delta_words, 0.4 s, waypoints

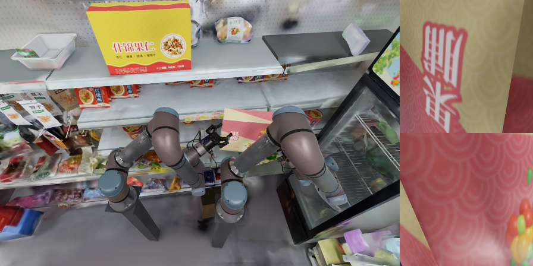R 424 810 690, -46 -40 79, -78 -25 -58, 88. L 155 820 716, 79 -33 52, -53 4 84, 88. Camera 851, 0 77 64, 100 0 0

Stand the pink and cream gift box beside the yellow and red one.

R right 7 up 119 tipnear 1 ccw 3 tipright 1 close 1 L right 12 up 118 near 1 ccw 1 close 1
